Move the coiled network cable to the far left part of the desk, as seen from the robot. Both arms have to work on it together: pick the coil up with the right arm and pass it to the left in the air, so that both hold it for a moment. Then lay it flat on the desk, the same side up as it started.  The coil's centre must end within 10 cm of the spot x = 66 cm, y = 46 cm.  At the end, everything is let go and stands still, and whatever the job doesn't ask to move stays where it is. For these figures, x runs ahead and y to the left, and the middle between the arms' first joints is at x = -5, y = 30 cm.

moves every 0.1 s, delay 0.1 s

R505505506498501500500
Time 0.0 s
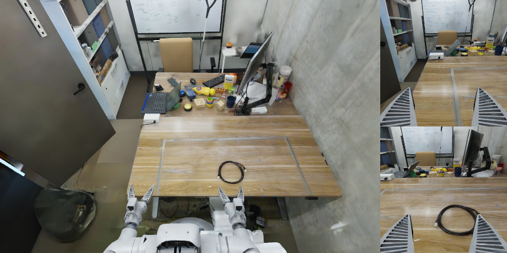C551 R552771359500536593600501500120e530719200 L422764361504534594600498497119e420715198

R510509511495502501500
R517512519492503501485
R521515524490504501485
R516509522492503501494
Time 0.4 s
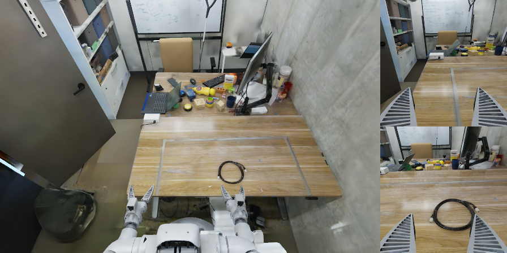C551 R557777363502546589600502496107e532730207 L422764361504534594600498497119e420715198

R515507523492504502490e514561559
R519512525488505502489e516567584
R514506522492503500494
R514505524494503500489e534534559
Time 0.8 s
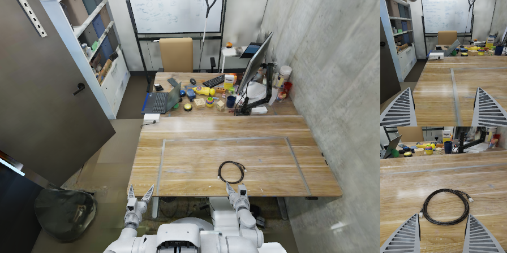C551 R564784371507559580599503489091e539753231 L422764361504534594600498497119e420715198

R510505515493502501489
R520511517488504500495e586516563
R519509514489503500500e578508553
R528513519484505500489e638470541
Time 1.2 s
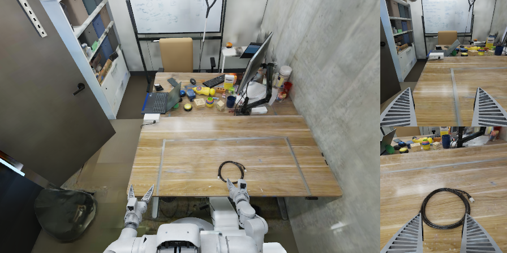C551 R564787375506564576599506487079e556757244 L422764361504534594600498497119e420715198

R537516525480507500489e707386551
R540520516480509499495e683379548
R546533513474512499489e651374569
R552540516471514499488e615381588
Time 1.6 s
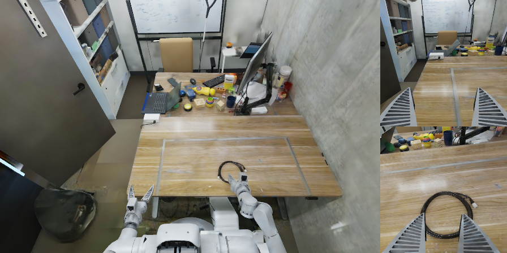C551 R566787383503570571599508489061e588744254 L422764361504534594600498497119e420715198

R553534518474514497494e579399586
R556523524480513495500e550418578
R551510528488509494500e526442559
R536497530496504495500
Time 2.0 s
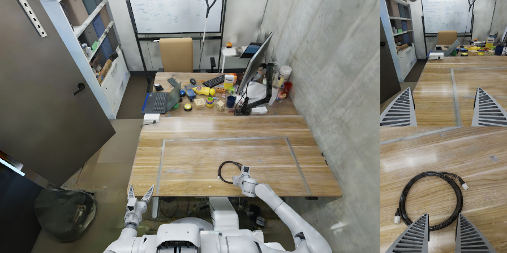C551 R580801387511587548597501475054e610721274 L422764361504534594600498497119e420715198

R515497522499502499500
R513493521500502500500e495512515
R506493514e493519508
R501499509
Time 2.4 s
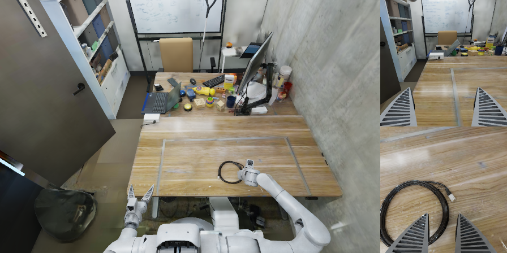C551 R585801392513588545596500473054e611716282 L422764361504534594600498497119e420715198

R503503506
R505503505
R504502505
R503503504
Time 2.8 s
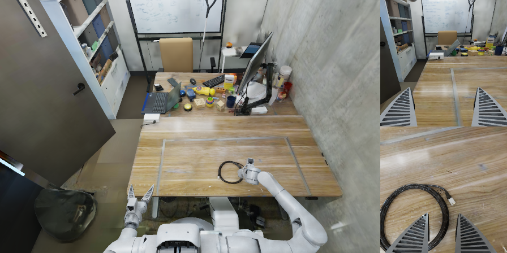C551 R586802394512588546596501473054e610720283 L422764361504534594600498497119e420715198

R503502504
R503503504
R502503502e497508501
Re497507500
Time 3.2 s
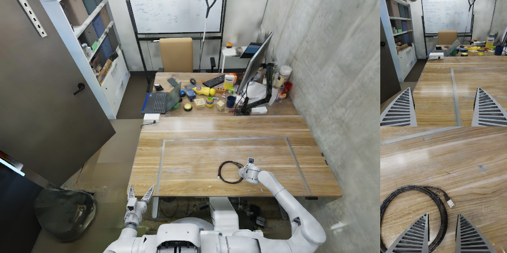C551 R587803396512588545596501473054e610721284 L422764361504534594600498497119e420715198

hold
hold
R502499500
R502499500
hold
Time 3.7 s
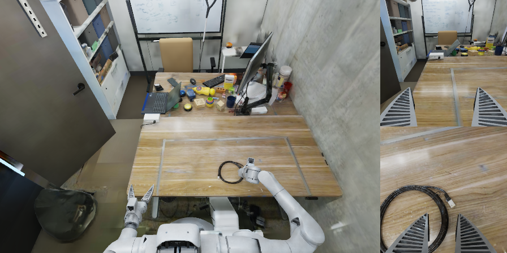C551 R587803396512588546596501473054e609723284 L422764361504534594600498497119e420715198

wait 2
R501506501
R502512502
R499517502500501500495
R498516502500501500495
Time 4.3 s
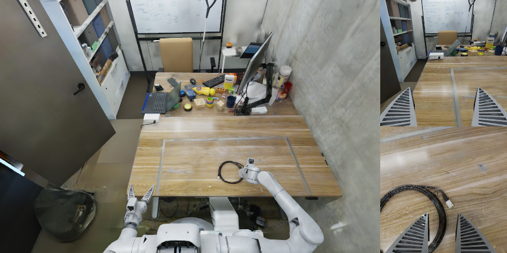C551 R589806396513588546596500473053e608724284 L422764361504534594600498497119e420715198

R498513503500501501494
R499511503500501501495
R498506502
R497505501500500501494
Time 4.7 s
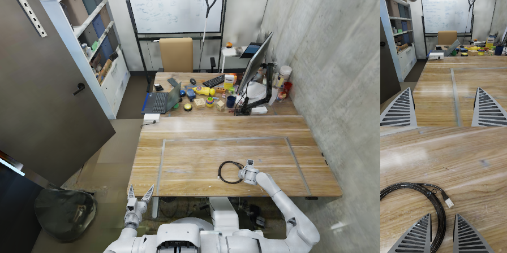C551 R589811397514588545596500471044e606727285 L422764361504534594600498497119e420715198

R498506501500500501494
R498508500500500500494
R498507500
R497506500
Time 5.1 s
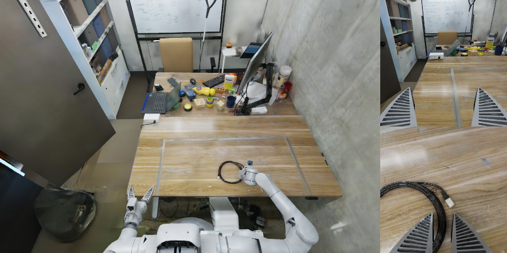C551 R589814397514588545596499471034e606729285 L422764361504534594600498497119e420715198

R498504501
R497504501500500501495
R498504501500500501495
R498503500500500501494
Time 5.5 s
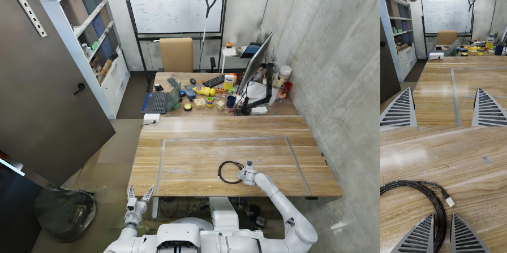C551 R589815397514588545596500471030e605729285 L422764361504534594600498497119e420715198

R498502500500500501494
R498501500500500501494
R498501499500500500494
R498501499500500500494
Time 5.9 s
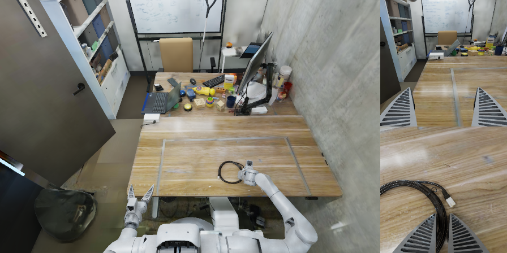C551 R589815397513588545596500471020e605730285 L422764361504534594600498497119e420715198

R499501500500500500494
R499501499500500500494
R499501499500500500495
R499501499500500500495
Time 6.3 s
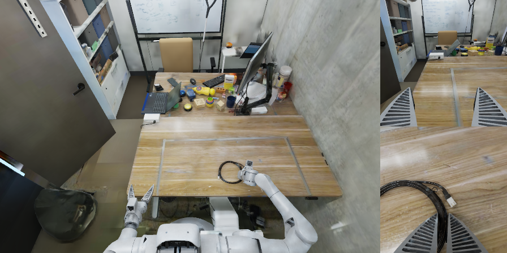C551 R588815397514588546596500471016e605730284 L422764361504534594600498497119e420715198

R499501499500500500507
hold
hold
hold
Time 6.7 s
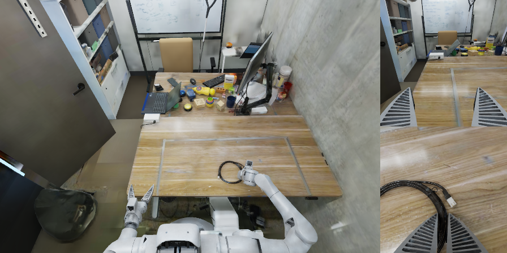C551 R588815398514588546596500471016e605729284 L422764361504534594600498497119e419716198

R498491500500500500490 L504502507499501500500
R496481501 L509503514498502500500
R489471507500498500490 L513503523498504501490
R483466512501497500490 L515503528497505502490
R480466514501497500490 L515503528497505502495
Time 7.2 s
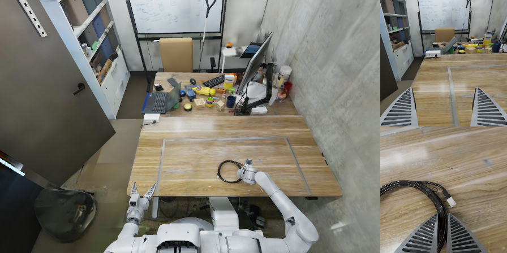C551 R585809397513589544596500472015e606727287 L425766367507537593600498493111e417725204

R478470518502496500490 L516502529497506501491
R478467527504494499490 L517502530496507501491
R471470527503493500490 L518501531496508501495
R481474523504496501490 L511498522499505501500
